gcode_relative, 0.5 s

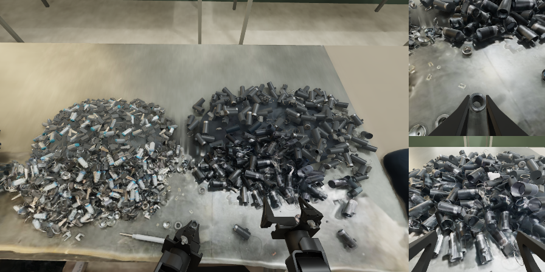R 437 -226 97, 93 0 -38, -1 -100 0, 99. L 377 30 34, 75 -35 -57, -43 -90 -1, 20. Camera 361 13 646, 46 -3 -89, -1 -100 2

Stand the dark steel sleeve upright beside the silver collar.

T2 G91 G1 X-0.6 Y-0.1 Z-5.7 A0.0 B0.0 C0.0 S8.5
